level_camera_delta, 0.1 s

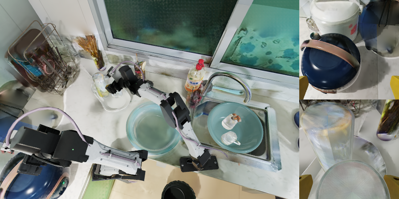R -234 827 585, -78 47 42, 48 0 88, 80. L -400 577 131, -80 60 11, 13 0 99, 94. Camera 972, -1 87 49, 100 1 0

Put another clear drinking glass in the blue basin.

R502503503499503499501 L500500500500500500501
